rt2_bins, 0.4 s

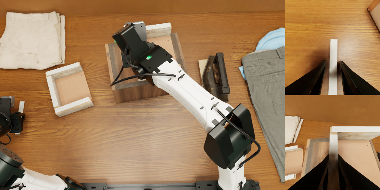R 448 40 206, 67 8 -74, 13 -99 0, 18. L 281 503 14, 55 -1 -83, 1 -100 2, 36. Camera 27 23 907, 35 0 -94, -2 -100 -1

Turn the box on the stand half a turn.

0 128 128 114 127 127 129 255 127 127 126 127 130 128 158
